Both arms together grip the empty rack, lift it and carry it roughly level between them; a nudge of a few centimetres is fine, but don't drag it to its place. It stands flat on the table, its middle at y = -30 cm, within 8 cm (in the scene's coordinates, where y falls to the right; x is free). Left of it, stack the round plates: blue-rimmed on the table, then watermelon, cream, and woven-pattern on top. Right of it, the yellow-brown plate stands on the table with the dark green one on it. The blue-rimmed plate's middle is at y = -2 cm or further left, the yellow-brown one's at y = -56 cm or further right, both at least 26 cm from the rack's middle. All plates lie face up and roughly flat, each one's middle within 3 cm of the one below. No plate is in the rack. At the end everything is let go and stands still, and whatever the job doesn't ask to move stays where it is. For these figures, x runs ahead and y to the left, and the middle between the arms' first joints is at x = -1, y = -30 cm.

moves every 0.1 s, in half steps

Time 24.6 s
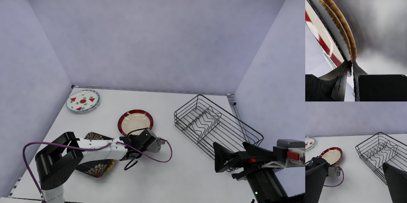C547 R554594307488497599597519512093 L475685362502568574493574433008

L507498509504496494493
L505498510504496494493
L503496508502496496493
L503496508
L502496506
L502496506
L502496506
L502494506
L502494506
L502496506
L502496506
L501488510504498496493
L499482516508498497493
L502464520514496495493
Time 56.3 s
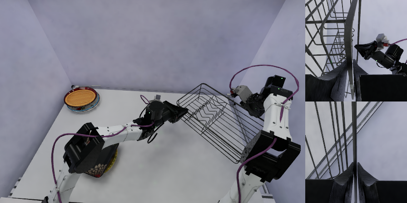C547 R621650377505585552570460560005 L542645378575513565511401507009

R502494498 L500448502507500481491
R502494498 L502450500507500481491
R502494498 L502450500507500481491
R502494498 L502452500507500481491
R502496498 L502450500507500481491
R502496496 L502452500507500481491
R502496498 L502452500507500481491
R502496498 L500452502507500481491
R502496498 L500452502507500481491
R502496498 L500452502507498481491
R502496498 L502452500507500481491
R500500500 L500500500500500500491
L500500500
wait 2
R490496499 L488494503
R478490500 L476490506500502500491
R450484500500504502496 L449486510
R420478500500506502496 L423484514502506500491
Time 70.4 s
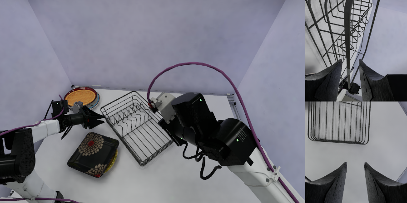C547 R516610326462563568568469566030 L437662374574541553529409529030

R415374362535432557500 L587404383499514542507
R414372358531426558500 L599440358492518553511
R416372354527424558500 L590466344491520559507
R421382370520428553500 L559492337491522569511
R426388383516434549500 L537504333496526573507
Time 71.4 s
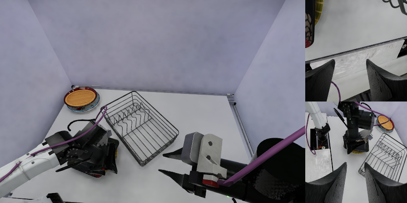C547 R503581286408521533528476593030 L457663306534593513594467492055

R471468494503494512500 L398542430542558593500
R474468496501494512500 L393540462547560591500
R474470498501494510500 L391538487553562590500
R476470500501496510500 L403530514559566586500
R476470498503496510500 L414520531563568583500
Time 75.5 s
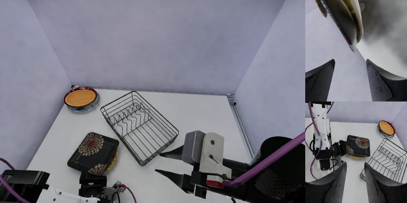C547 R501578285407517531527476593030 L427677309472545585486586451055

R486492499
R488492499
R488492499
R488492499
R488492499
R488492499
R488492499
R488492499
R488492499
R488492499 L501508508502502500500
R488492499 L501514514504504502500
R488492499 L502528526506506502500
R490494499 L503538536508510503500
R490494501 L504538544506510502500
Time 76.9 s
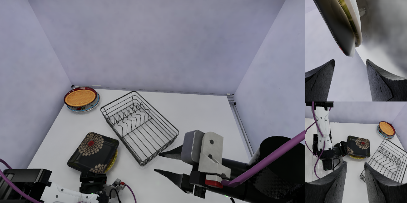C547 R501578285406517531527477593030 L426681313473543586488587453055

R492494501 L506534546504510500500
R492494499 L510526545504510498500
R492494501 L514522545504510496500
R492494501 L517516539504510498500
R492494501 L517512531502510500500
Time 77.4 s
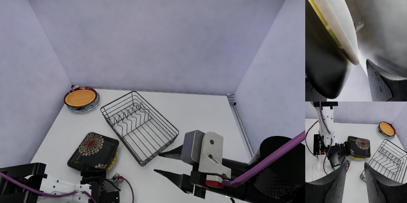C547 R500578285406516531527477594030 L423685320474541587488588454055

R492494501 L520512520500510502500
R492494501 L513516511498508506500
R492494501 L510516505496506506460
R492494501 L506518502494504506460
R492494501 L502516498494504504460
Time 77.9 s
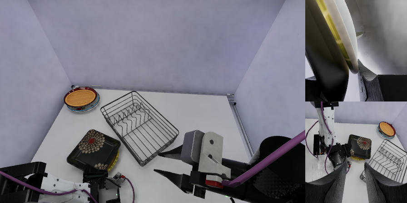C547 R500578285406516531527477594030 L425686322476540588487589456022

R492494501 L502510500496504504478
R496494500 L502510500496504504478
R500494500 L502510500496504504478
R502494500 L504508498494504504490
R502494500 L504504498494504502490
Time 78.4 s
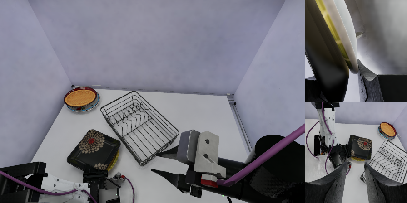C547 R499578285406517530526477594030 L425686322476540588487589456022

R504494502 L504504498494504502490
R504494502 L504506498494504504490
R504496500 L504504498494504504490
R502496500 L504504500496504506490
R502496500 L504504498496504506490
R502496500 L504504498496504506490
R502496500 L504504500496504506490
R502496500 L504504500496504506490
R504496500 L504504500496504506490
R502496500 L504504498496504506490
R502496500 L504504498496504506490
R502496500 L504504498496504506490
R504496500 L504504500496504506490
R504496500 L504502500502504502490
L504502502510502497490
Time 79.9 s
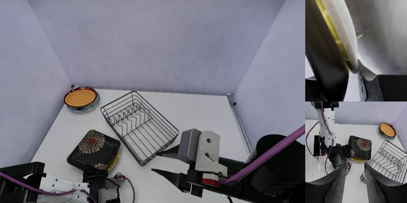C547 R499578285406516530526477594030 L425686322476541588489589456022

L504490502520504496490
L504478502530506498490
L500460500536508499490
L496442498542510499490
L490418497540510501490
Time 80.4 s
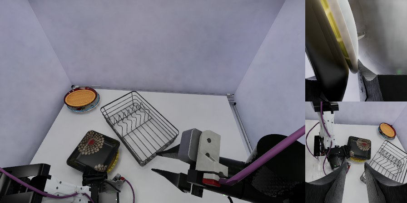C547 R499577285406516530526477594030 L425686321479536591492592461022

L484398495539510505490
L482370497535510507490
L488350501533510505490
L503322508531512506490
L511302513529514510490
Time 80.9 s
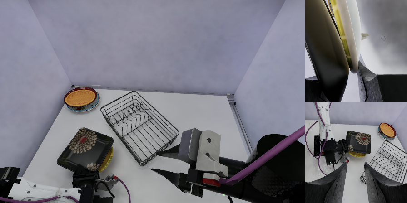C547 R499577285406516530526477594030 L421672318480534592497593464022

L524294520531520516490
L534292525536526519490
L555318536533534517490
L574338544531536512490
L615364555530548502490
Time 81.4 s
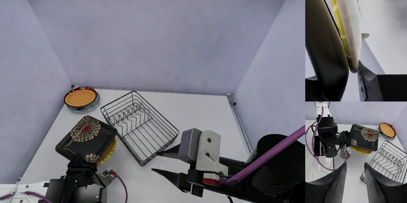C547 R499577285406516530526477594030 L427651320495535593492593465022

L651380562527552492490
L692386569527558486490
L725394574524566478490
L747396577526568474490
L765390581527570466490
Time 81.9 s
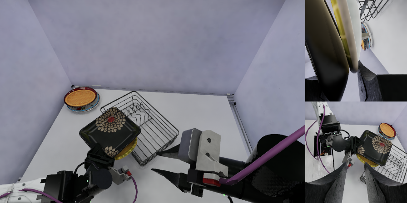C547 R499577285406516530526477594030 L449646329517535592476592469022

L779380582531568459490
L789360581532566451490
L795334579533562441490
L793310573534556429490
L774298564534548425490
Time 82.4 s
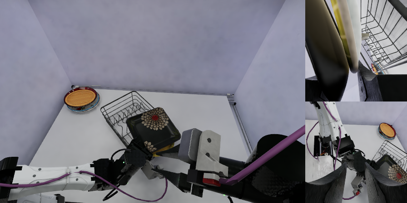C547 R499577285406516530526477594030 L491649340543540581460589477022

L745294555532540425490
L727298552530534429490
L719304553529530432490
L709322550529528435490
L700336544527526438490
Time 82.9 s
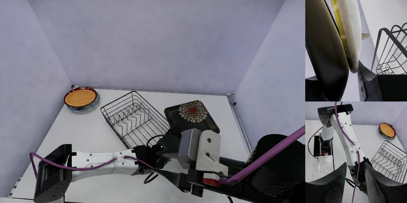C547 R499577285406516530526477594030 L531645350559535573465592485022

L673366534525524440490
L651388530525520442490
L612416521524516444490
L590426517523512442490
L567426513525510438490
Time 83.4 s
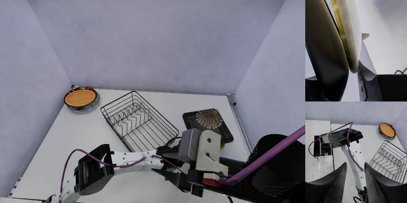C547 R499577285406516530526477594030 L550664353563539567459590486022

L559414511527508432490
L555404512526506428490
L549408510526506430490
L545420508523506438490
L541436507520506446490
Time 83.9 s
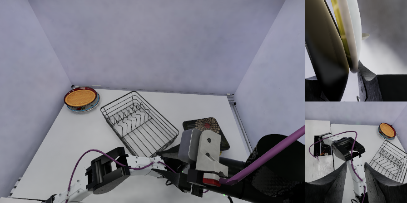C547 R499577285406516530526477594030 L552681354564539566459590487022

L537448505517506457490
L534458503513508463490
L528476500508508473490
L522496496505508482490
L520496494505508486490
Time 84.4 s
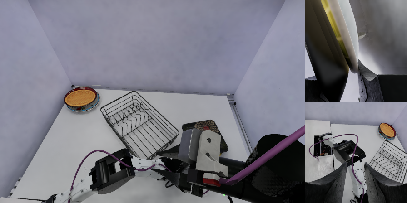C547 R499577285406516530526477594030 L552686354565537567461591487022

L518498495505510488490
L520494494505510488490
L520494494505510488490
L520492494505508490490
L518492497505508490490
L518492497505508490490
L520492494505510490490
L520492494505510490490
L520492494505510490490
L520492494505510490490
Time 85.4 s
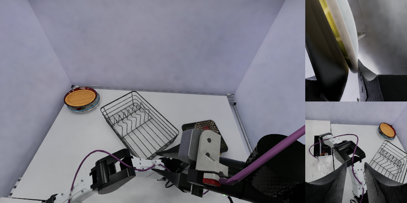C547 R499577285406516530526477594030 L552687354565536567462592487022

L520492494505508490490
L518492497505508490490
L518492497505508490490
L518492497505508490490
L518488497505508490540
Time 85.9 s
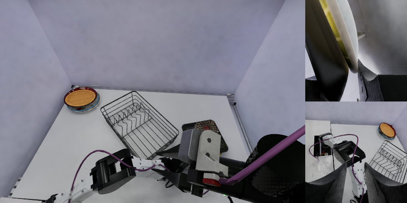C547 R499577285406516530526477594030 L552687354565536567462592488023

L520484496503508490540
L520484496503508490540
L500500500500500500509
L500500500500500500505
hold
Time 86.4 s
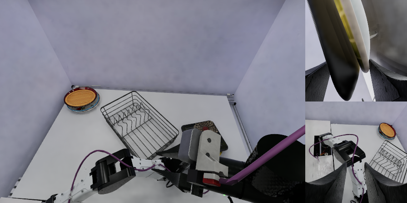C547 R499577285406516530526477594030 L553683354567532567466594490064

L500504500
L500504500
L500504498
L500504498
L500504500
L500504500
L493502493
L487498487
L472488472
L458480457
L449466440
L448452432
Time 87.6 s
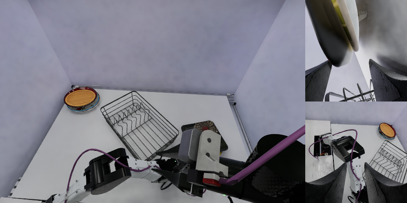C547 R499577285406516530526477594030 L545684351564535569463592488065

L460424431502504496500
L471398438501504490500
L485374457503504486500
L492360471503502482500
L496378480501500482500
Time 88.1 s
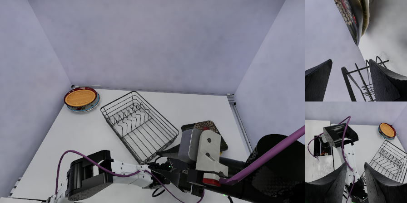C547 R499577285406516530526477594030 L538671342564536568461591489065

L499406484499500486500
L503442484499502490500
L507458485499502490500
L511460487499504488500
L513456487499504486500
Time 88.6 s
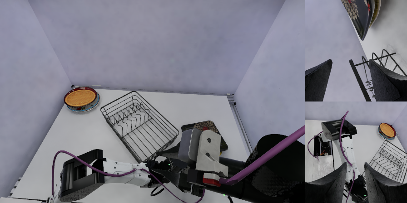C547 R499577285406516530526477594030 L537667342563537569459591489065

L513454487501504484500
L515452487501504484500
L515450487501504484500
L515450487501504484500
L515450487501504484500
L515450489501504482500
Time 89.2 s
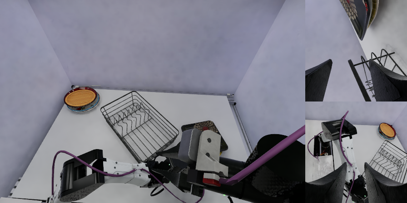C547 R499577285406516530526477594030 L537668342563538568458590488065

L515448487501504482500
L515450489501504482500
L513454491501502484500
L513456493501502484500
L513458493501502484500
L513458493501502484500
L513458493501502484500
L513458493501502484500
L513458493501502484500
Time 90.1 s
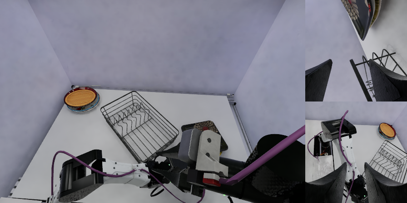C547 R499577285406516530526477594030 L537667341563537568459591489065

L513458493501502486500
L512462495501502486500
L510472499501502490500
L508482501501502492500
L506488502
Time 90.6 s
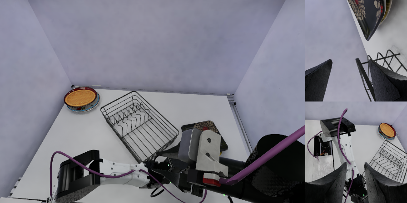C547 R499577285406516530526477594030 L538663340565534568464592489065

L506490502
L506490502
L506492502
L504492502
L504492502
L506492502
L504492502
L504492502
L504492502
L504492502
L504492502
L504494502
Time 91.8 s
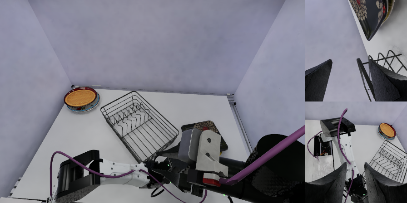C547 R499577285406516530526477594030 L538662340565533568465593489065

L504494502
L504496502
L502496502
L502496502
L504496500
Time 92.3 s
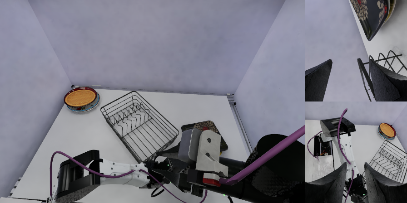C547 R499577285406516530526477594030 L538662340566532568465593489065

L504496500
L502496500
L502496502
L502496502
L502498502
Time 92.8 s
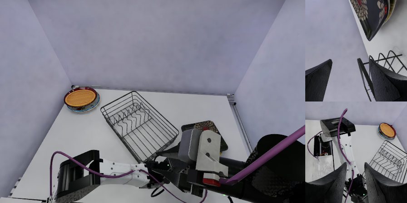C547 R499577285406516530526477594030 L538662340566532568465593489065

L504498500
L504496500
L504498500
hold
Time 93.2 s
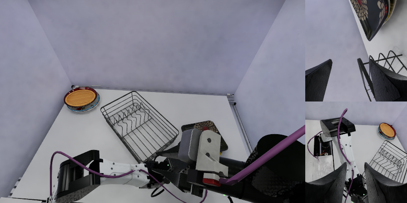C547 R499577285406516530526477594030 L538662340566532568465593489065

done
